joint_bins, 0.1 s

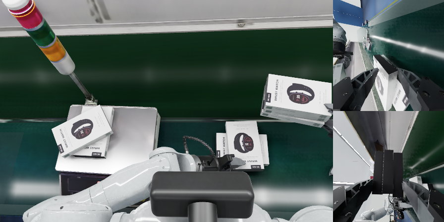R joints -157 -16 124 -90 121 48 60, 332 -338 199, 56 83 1, 0 0 -100, 65. L joints 80 -52 -29 -122 64 -12 -36, 233 -126 43, 19 -81 -55, -12 53 -84, 45. Camera -3 9 907, 44 9 -89, 4 -100 -8

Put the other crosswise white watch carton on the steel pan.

128 128 128 128 128 128 128 80 130 131 126 125 128 128 134 0
